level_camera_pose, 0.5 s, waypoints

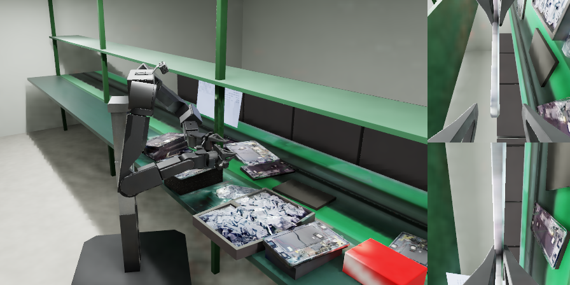R 94 640 1595, 92 1 39, -1 100 0, 8. L 51 643 1716, 90 1 -44, -1 100 1, 46. Camera 842, 0 34 94, 100 0 0
R523660649592501539499600500008 L513661679590501456499600501046

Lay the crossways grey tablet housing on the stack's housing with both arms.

R523660649592501539499600500000 L514660677590501456499600500040
